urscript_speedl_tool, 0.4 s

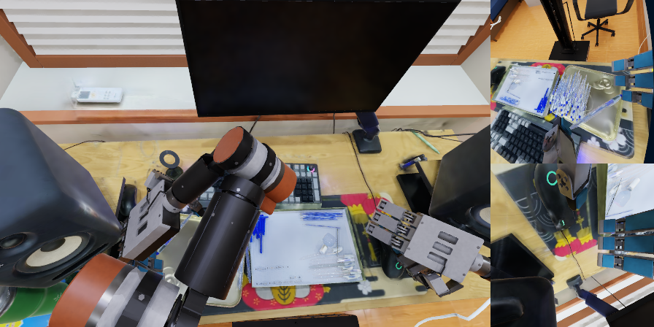R 416 637 136, 21 88 42, 53 26 -81, 41, tips -99 -61 139, -103 -116 138, -76 -132 134, -50 -148 131. L -113 560 134, 62 78 -10, -54 33 -77, 115, tips -103 43 146, -147 190 136, -107 190 140, -75 200 139. Camera 722, 4 87 49, 100 -5 0

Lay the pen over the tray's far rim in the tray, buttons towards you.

speedl(in_tool([0.000, 0.000, 0.000, 0.00, 0.00, 0.00]), a=5) # right
rq_move(178) # right
set_thumb([0.000, 0.000, 0.000]) # right
set_index([0.000, 0.000, 0.000]) # right
set_middle([0.000, 0.000, 0.000]) # right
set_ring([0.000, 0.000, 0.000]) # right
speedl(in_tool([-0.091, 0.143, 0.039, 0.55, -0.79, -1.03]), a=5) # left
rq_move(55) # left
set_thumb([0.000, 0.000, 0.000]) # left
set_index([0.000, 0.000, 0.000]) # left
set_middle([0.000, 0.000, 0.000]) # left
set_ring([0.000, 0.000, 0.000]) # left
